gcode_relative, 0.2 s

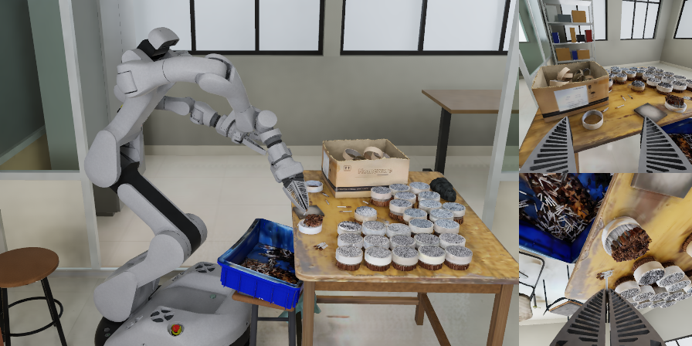R 598 -119 110, 56 -36 -74, 69 70 18, 3. L 336 269 183, 93 2 -38, 2 -100 -1, 119. Camera 1021 -1732 843, -32 88 -34, 94 34 0

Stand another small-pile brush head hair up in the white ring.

T1 G91 G1 X-11.8 Y20.5 Z-0.2 A-6.2 B-2.1 C9.1 S0.0
